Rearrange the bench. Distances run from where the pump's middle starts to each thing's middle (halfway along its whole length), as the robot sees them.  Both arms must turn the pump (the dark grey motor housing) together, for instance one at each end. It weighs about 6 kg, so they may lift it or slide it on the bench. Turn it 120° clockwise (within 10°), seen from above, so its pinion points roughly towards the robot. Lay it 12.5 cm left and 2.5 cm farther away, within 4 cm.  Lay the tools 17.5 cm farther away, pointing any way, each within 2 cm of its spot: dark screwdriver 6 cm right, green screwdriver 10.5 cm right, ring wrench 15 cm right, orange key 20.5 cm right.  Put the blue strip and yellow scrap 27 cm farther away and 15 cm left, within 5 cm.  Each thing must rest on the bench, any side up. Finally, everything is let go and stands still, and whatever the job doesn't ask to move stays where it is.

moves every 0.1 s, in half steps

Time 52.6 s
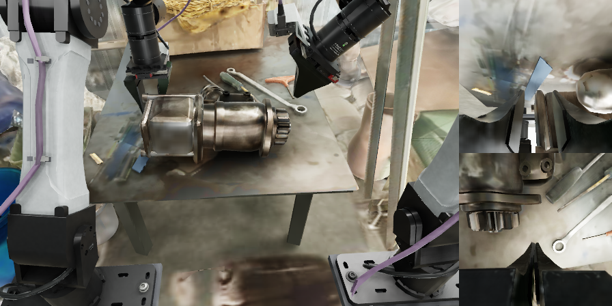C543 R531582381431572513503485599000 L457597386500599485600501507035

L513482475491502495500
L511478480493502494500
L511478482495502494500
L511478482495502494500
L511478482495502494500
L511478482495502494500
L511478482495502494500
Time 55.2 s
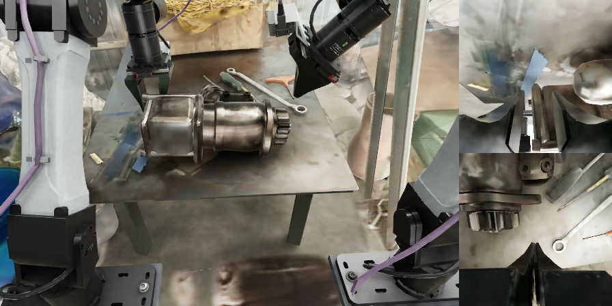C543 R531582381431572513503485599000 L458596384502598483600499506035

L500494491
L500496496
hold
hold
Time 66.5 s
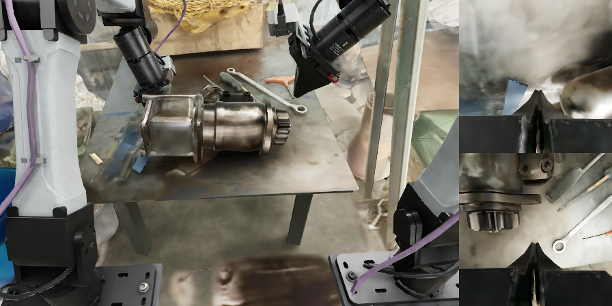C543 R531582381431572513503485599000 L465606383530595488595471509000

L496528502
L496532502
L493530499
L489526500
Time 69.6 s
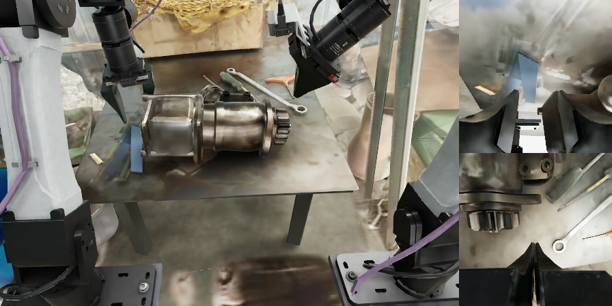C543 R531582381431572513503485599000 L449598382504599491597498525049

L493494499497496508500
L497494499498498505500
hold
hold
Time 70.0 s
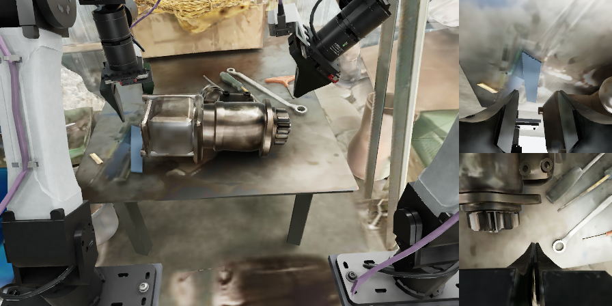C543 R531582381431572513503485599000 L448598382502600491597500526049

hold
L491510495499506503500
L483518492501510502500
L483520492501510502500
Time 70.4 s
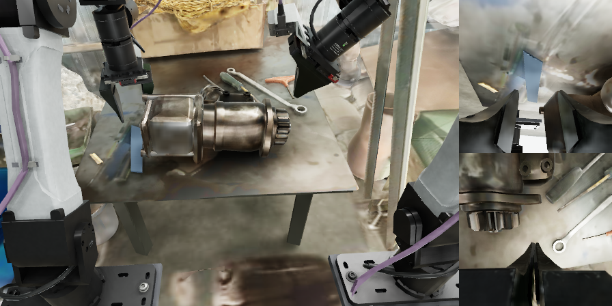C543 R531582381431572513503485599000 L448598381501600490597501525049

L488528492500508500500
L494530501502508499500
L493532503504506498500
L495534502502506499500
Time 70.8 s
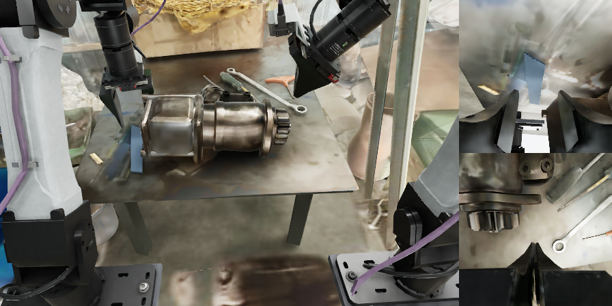C543 R531582381431572513503485599000 L447600380501599489597502524049

L494536501502506499500
L495536502502506499500
L494540501502506499500
L494534501
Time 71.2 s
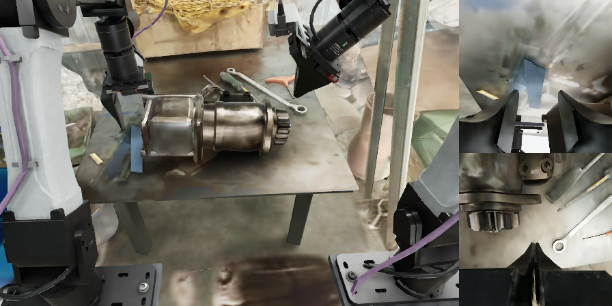C543 R531582381431572513503485599000 L447603380501599489597502523049

L494530501
L495524502
L495522502
L496522500
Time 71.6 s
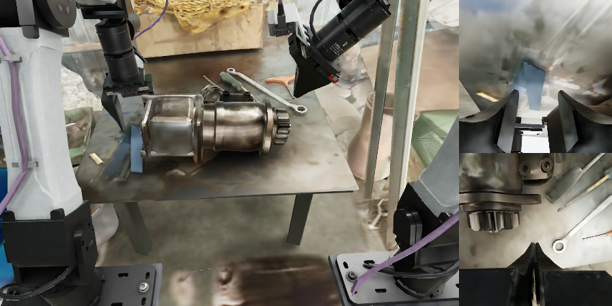C543 R531582381431572513503485599000 L447603380501599490597502523049

L496522500
L496522500
L496522500
L495522498
L496520500
L496518500
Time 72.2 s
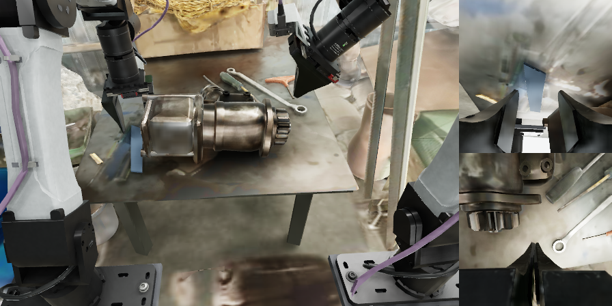C543 R531582381431572513503485599000 L447604380501600490597502523049

L496516500
L496516500
L496516500
L496516500
L496516500
L496516500
L495516498
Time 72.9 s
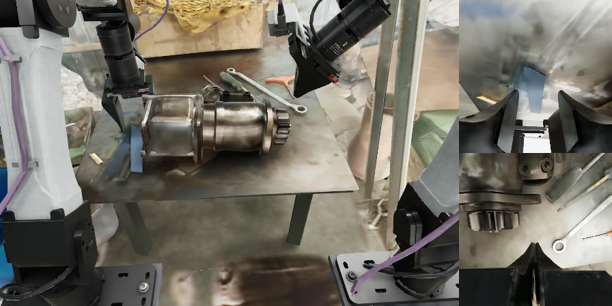C543 R531582381431572513503485599000 L447604380501600491598501521049

L497514497
L497512497
L497510497
L497510497
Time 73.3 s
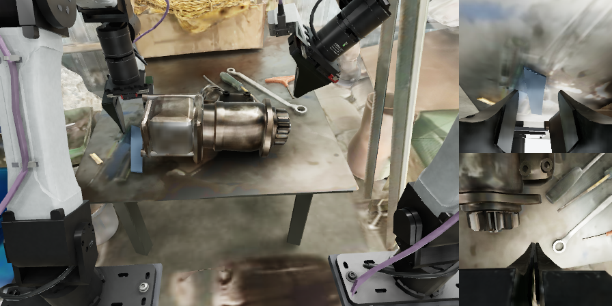C543 R531582381431572513503485599000 L447605380501600491598501521049

L497508497
L497508497
L497508497
L497508497
L497508497
L498508496
L499508498
L501508497
L501506497
L501506497
L501506497
L501506497
L501506497
L501506497
L501506497
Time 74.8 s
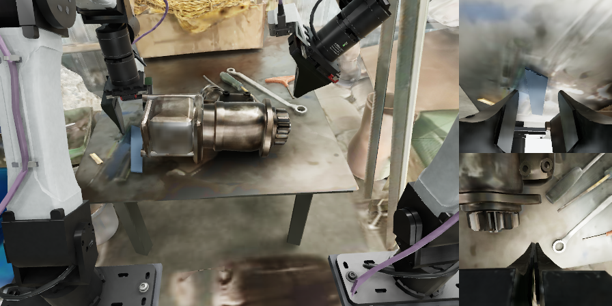C543 R531582381431572513503485599000 L447605380501600491598501521049

L500504500
L500504500
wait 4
L501506502
L501510502
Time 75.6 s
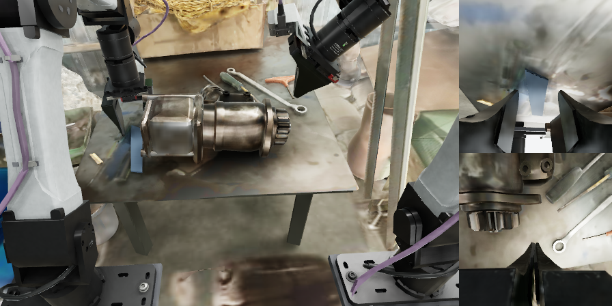C543 R531582381431572513503485599000 L447606380501599490598501521049

L501514502
L500516500
L500518500
L500520500
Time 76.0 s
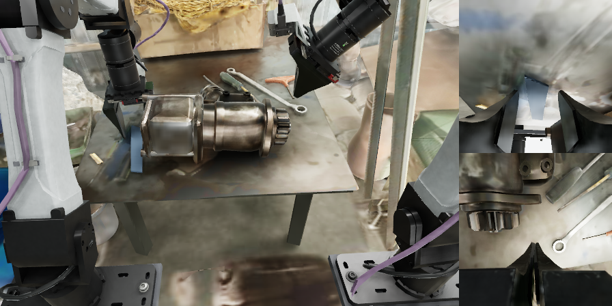C543 R531582381431572513503485599000 L447608380501599490598501521049

L501514502500500500460
L501514502500500500460
L500514500500500500465
L500514500500500500477
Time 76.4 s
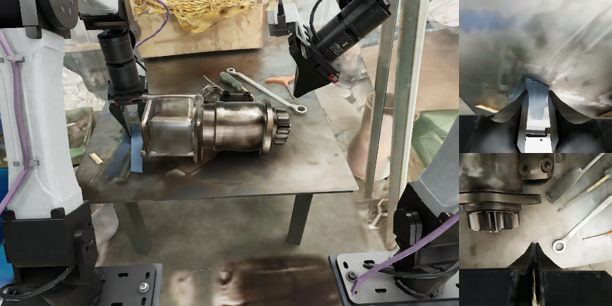C543 R531582381431572513503485599000 L447608380501599490598501521024

L500514500500500500477
L500514500500500500477
L500514500
L500514500
L500506500
L499498498
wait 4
L496488502
L494478501
L488474503
L481472506
L484440503
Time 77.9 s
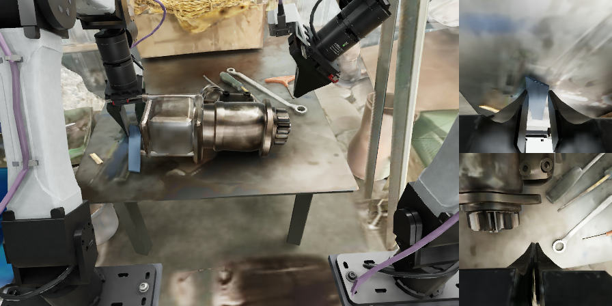C543 R531582381431572513503485599000 L445607381501600491598501522024

L492408497
L487404515
L476410535499502503490
L477432528
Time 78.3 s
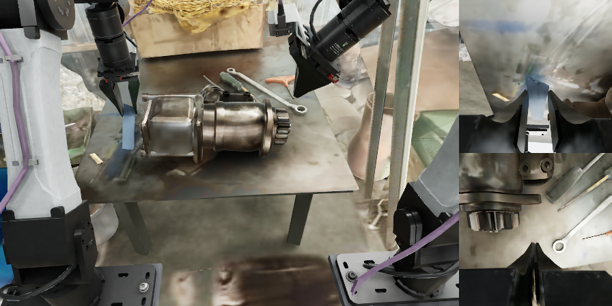C543 R531582381431572513503485599000 L442597388501600496598500521024

L474466529495498502490
L476482529494496501490
L475484546500494500490
L477480550504480500490
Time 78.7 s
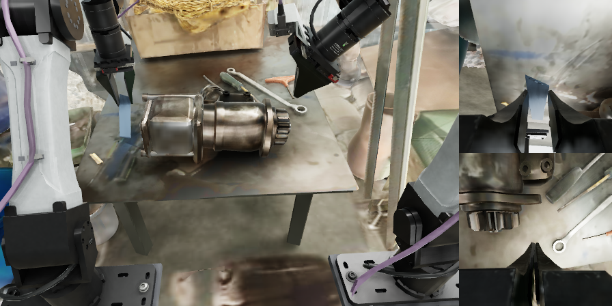C543 R531582381431572513503485599000 L438598397500600497597500524024

L481478546504466500490
L488478536504454498490
L495482527503446497490
L497482523505442496490
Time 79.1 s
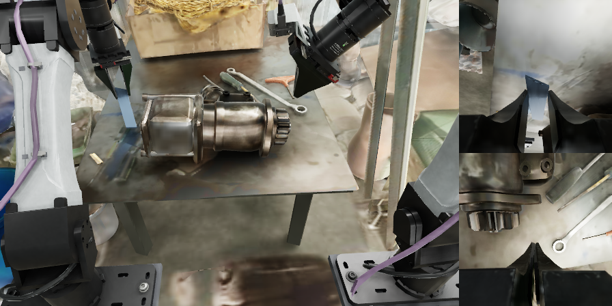C543 R531582381431572513503485599000 L434598404500600501591500541024

L501482530506440495490
L501480530508438494490
L502480528508438494490
L504476523508436494490
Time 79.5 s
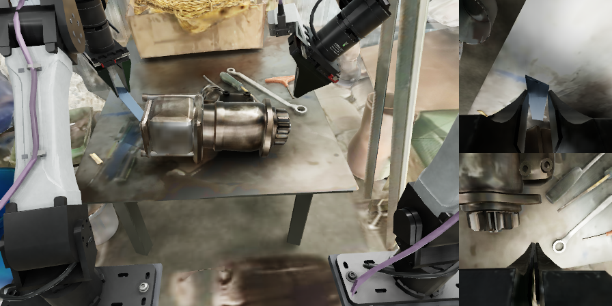C543 R531582381431572513503485599000 L433599406500600503577498564024

L505472522510436493490
L507474521510436493490
L506472519509438491490
L505462522512436492490
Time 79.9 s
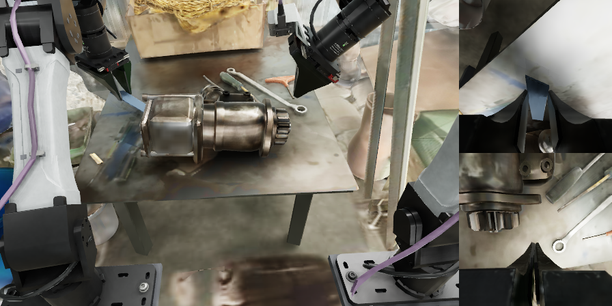C543 R531582381431572513503485599000 L433602407500600501557499582024

L505454526514436492490
L507452525514436492490
L506444528516436493490
L507440530516438493490
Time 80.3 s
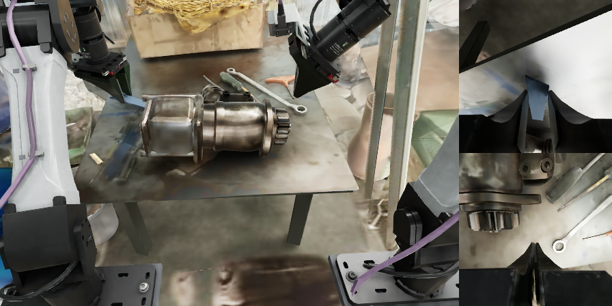C543 R531582381431572513503485599000 L433605407501600500532499595024

L507436530518438492490
L507434534518436492490
L506436532517436490490
L505438540517436490490
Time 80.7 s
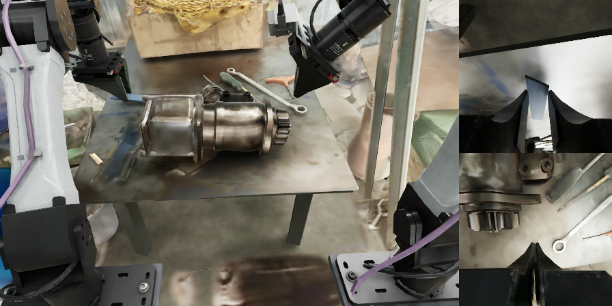C543 R531582381431572513503485599000 L433605409502600502505498600024

L504440542516436491490
L504442542513436490490
L506444543511438491490
L505458544513446490490
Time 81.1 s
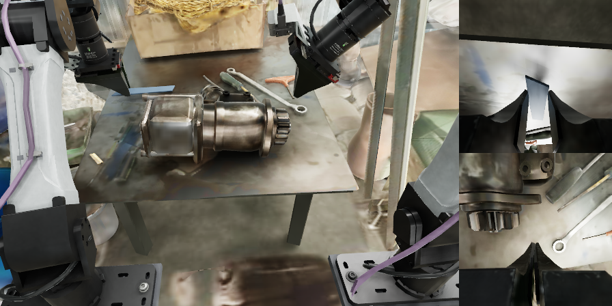C543 R531582381431572513503485599000 L433603413503600505478496597024

L504476538511456491490
L507492530509466491490
L506500528507474492490
L508504523507478492490
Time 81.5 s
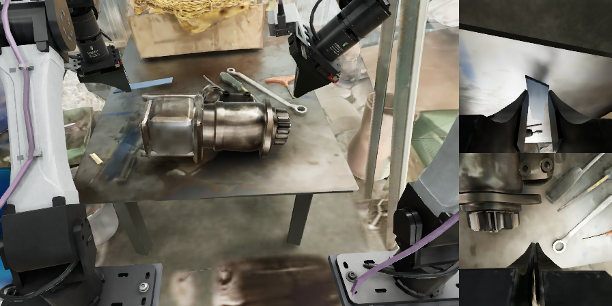C543 R531582381431572513503485599000 L433604416503600508464493593024

L507504516506484493490
L509504511506488495490
L509502509506492495490
L509496509506494495490
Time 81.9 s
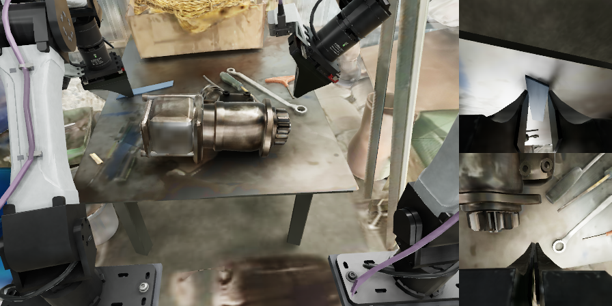C543 R531582381431572513503485599000 L433608416505600508461494592024

L507482510505496498490
L507478506504496498490
L505478506504496498490
L506478508504496498490
L506478508504496498490
L506478508504496498490
L506476508504496498490
L506478508504496498490
L506478508504496498490
L505478506504496498490
L505478506504496498490
L505478506504496498490
L505478506
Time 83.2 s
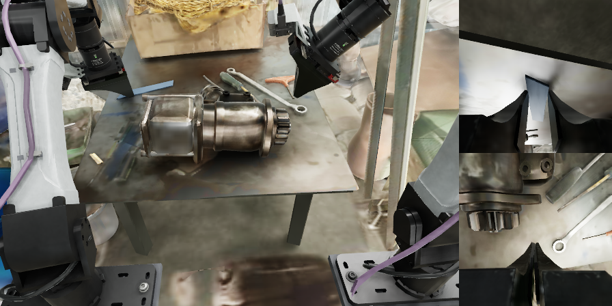C543 R531582381431572513503485599000 L433608416505600509460494591024

L505478506
L505478506
L505478506
L504482505
L502486504
L502486504504498500514
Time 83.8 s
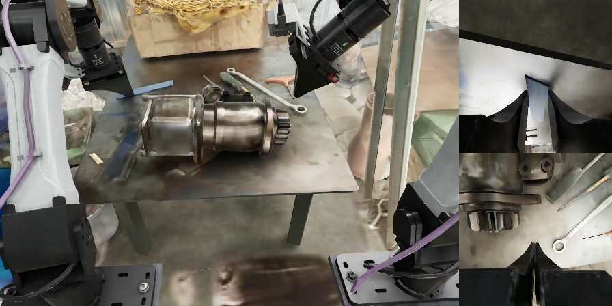C543 R531582381431572513503485599000 L433608416505600509459494591024

L502484504504498500513
L503484503504498500511
L505486496
L505482496
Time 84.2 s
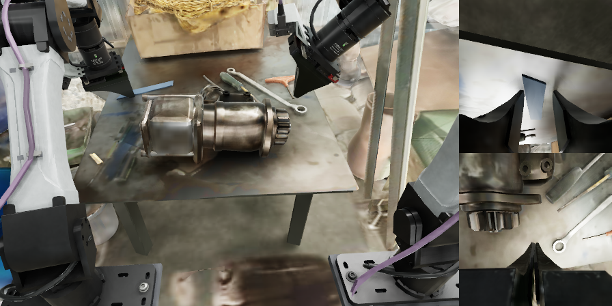C543 R531582381431572513503485599000 L433608417505599510459493591035

L505478496
L507446490
L510416482499500498500
L511392480497500497500
L510370484497500499500
L508390483506510508500
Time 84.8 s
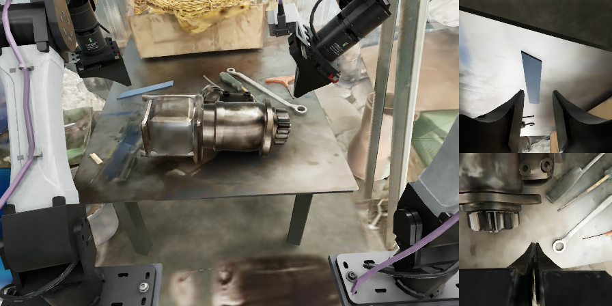C543 R531582381431572513503485599000 L433597418505599511459492591035

L510428474509522516500
L509460456510534522500
L505458463520542530500
L502448471530548537500
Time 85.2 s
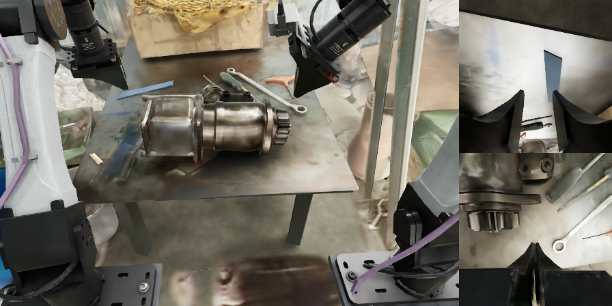C543 R531582381431572513503485599000 L434597408500600508471492595035

L498442472536550541500
L497444464535550543500
L495452454533550544500
L494458448530548541500
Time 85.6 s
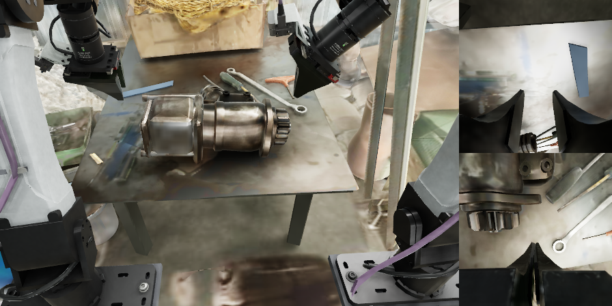C543 R531582381431572513503485599000 L435595396488598517495482598035

L493462446527544540500
L491462467525536535500
L492462464523534536500
L493466459523536536500
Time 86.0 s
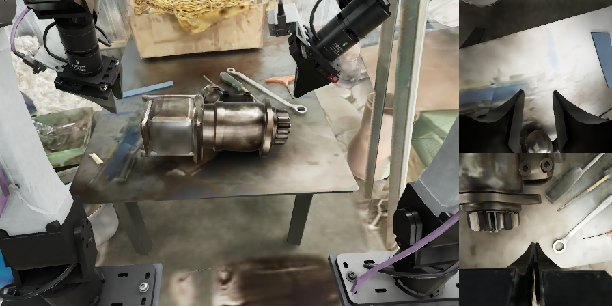C543 R531582381431572513503485599000 L435595385479595525515478596035

L494468457519530533500
L493466455518532536500
L493468455519532537500
L494472457516528535500
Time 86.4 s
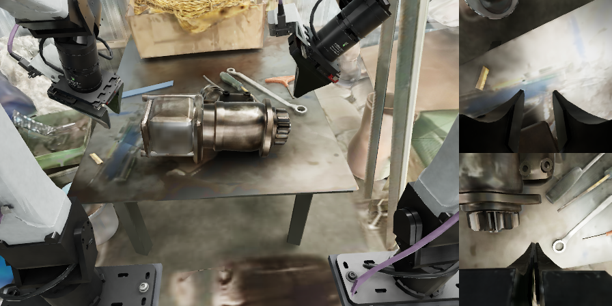C543 R531582381431572513503485599000 L436595373471591530532479592035

L494472452516530535500
L492472453515530537500
L492474458513526534500
L491472465513524534500
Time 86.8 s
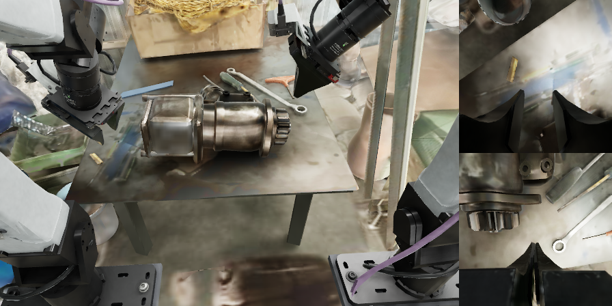C543 R531582381431572513503485599000 L437595363465586536547483587035

L488474475512522532500
L492478473511520530500
L491478480511518528500
L490476492512512521500
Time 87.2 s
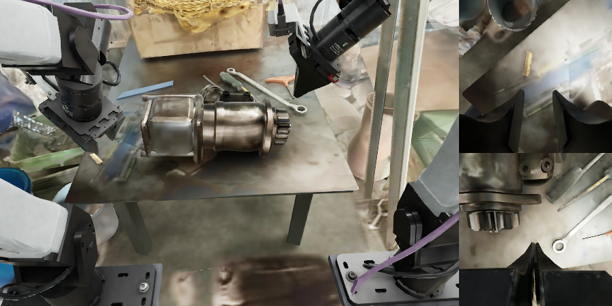C543 R531582381431572513503485599000 L437595356459582539556489582035

L489476496511512524500
L490476498511514524500
L494476496510516526500
L491476495512516525500
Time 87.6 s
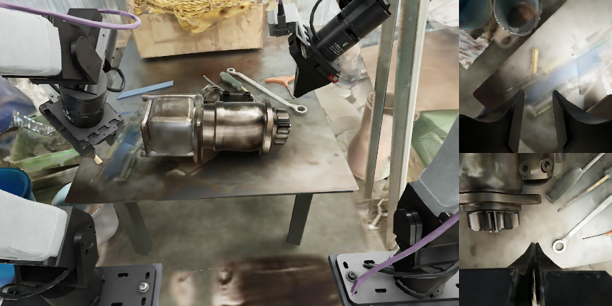C543 R531582381431572513503485599000 L437595354456579542563494578035

L490474502513512523500
L489476505509512525500
L489478509508514527500
L490480507505512522500
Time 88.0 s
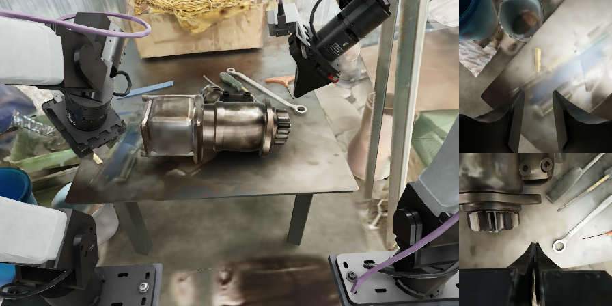C543 R531582381431572513503485599000 L437595352452576544568501573035

L489484505505506515500
L490480507507502510500
L491480509508502507500
L493480510508502507500
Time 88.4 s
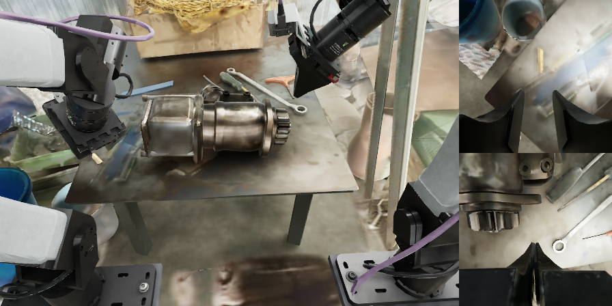C543 R531582381431572513503485599000 L436595352451575544569503572035

L493480510508502507500
L493480510510502507500
L493480510510500507500
L493480510510500507500
L493480510510500507500
L493480510510500507500
L493480510510500507500
L493482510510500507500
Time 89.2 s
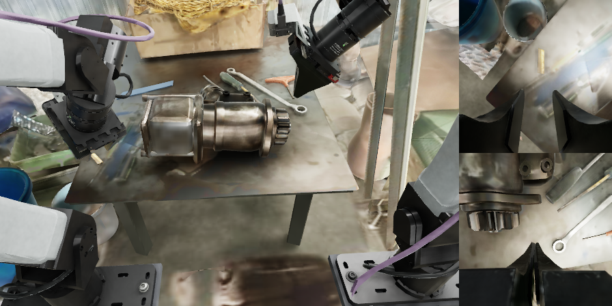C543 R531582381431572513503485599000 L436595352450575544569504572035

L496482511509502505500
L498486510508502503500
L499488507505502502500
L499490507505500502500
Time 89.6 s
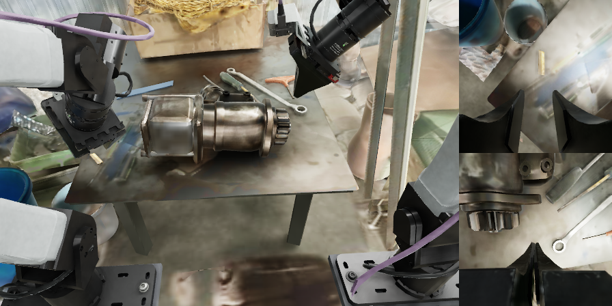C543 R531582381431572513503485599000 L435594352449574545570504572035

L499490507505500502500
L500490509507500501500
L500490509507500501500
L501490508507502501500
L501490508507502501500
L501490508507502501500
L499490507
L499492507
L501494506
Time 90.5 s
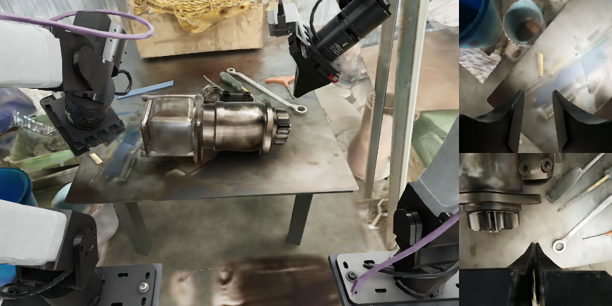C543 R531582381431572513503485599000 L435593353449573546570503572035

L500496504
L499496503
L499496503
L499498503
L499496503
L499496503
L499498503
L499496503
L499498503
L499496503
L493508514
L486520526
L480532533
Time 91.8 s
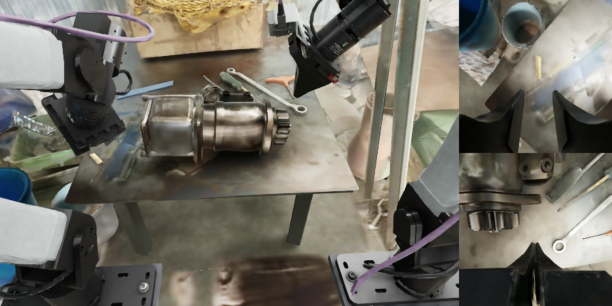C543 R531582381431572513503485599000 L434594354449572547570504571035

L479536531
L487528530503504497500
L495522528505506496500
L497520523505506496500
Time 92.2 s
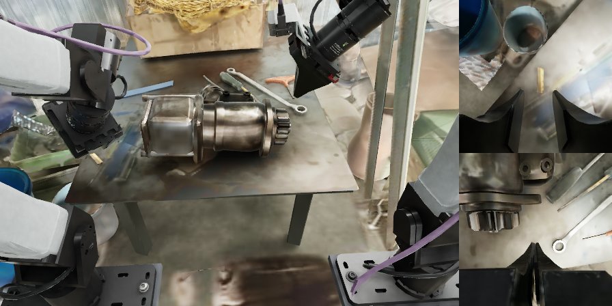C543 R531582381431572513503485599000 L431598357447571546569505572035

L499522518502504495500
L501518513502504495500
L501518513502504495500
L500520511502504495500
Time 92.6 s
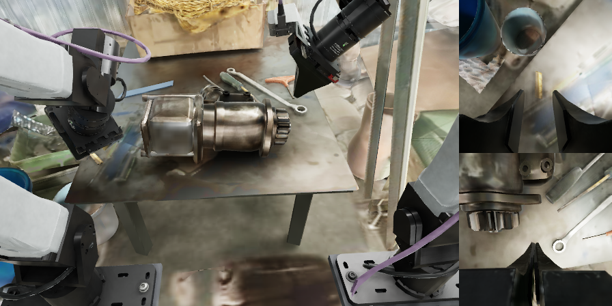C543 R531582381431572513503485599000 L431600358448571547570504571035

L500524511
L502520510
L504514509
L504508509
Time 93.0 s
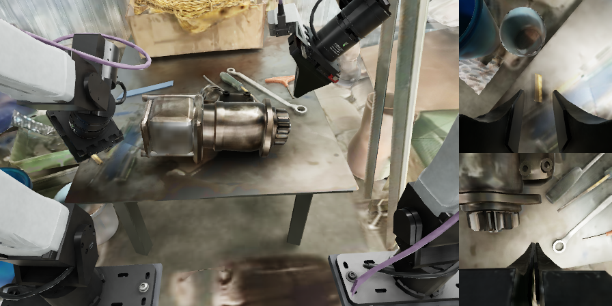C543 R531582381431572513503485599000 L430602359448571547570504571035

L503508507
L502510505
L503510503
L503510503
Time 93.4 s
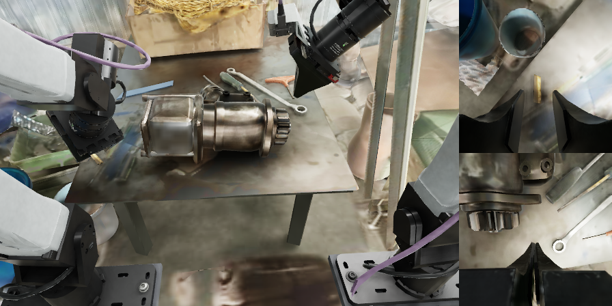C543 R531582381431572513503485599000 L430602359448571548570504571035

L503510503
L503510503
L503510503
L503510503
L503510503
L504508500
L504504500
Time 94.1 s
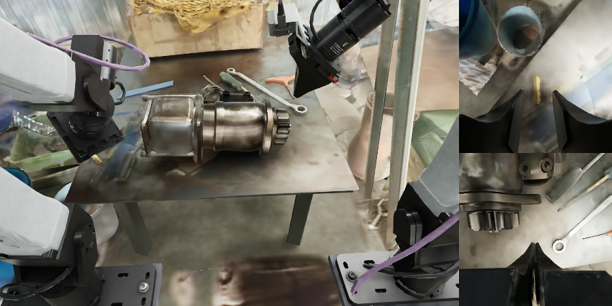C543 R531582381431572513503485599000 L430603359449572548571503571035

hold
hold
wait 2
L500506500
L499510498
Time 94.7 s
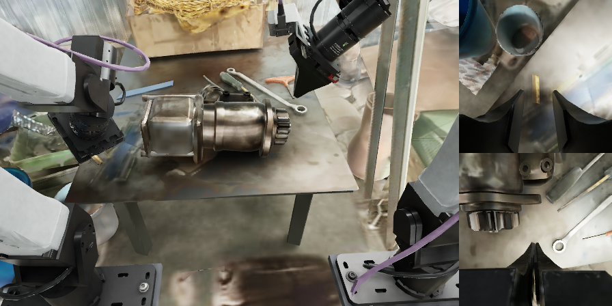C543 R531582381431572513503485599000 L431604359450572548571502570035

L499514498
L499516498
L498516501
L499520494
